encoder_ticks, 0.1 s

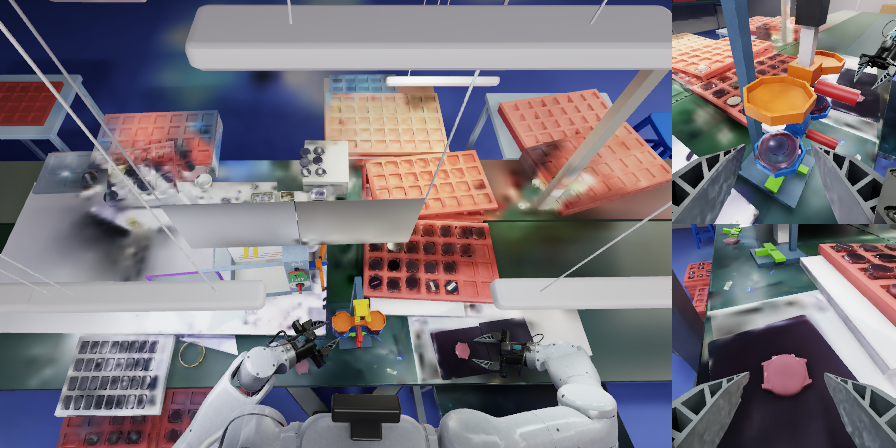R joints -41 -15 -18 -53 67 -49 66, 269 -408 60, 21 77 -60, 96 -26 0, 60. L joints 126 -41 -89 -139 -26 27 -22, 284 61 203, 51 -71 -49, -81 -59 1, 54. Camera 30 56 1284, 49 0 -87, 1 -100 1
1583,1878,1842,1440,2810,1488,2796,60,3487,1576,1039,467,1749,2361,1798,54

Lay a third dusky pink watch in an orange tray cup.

1578,1869,1842,1456,2817,1485,2804,61,3487,1576,1039,467,1749,2361,1798,54
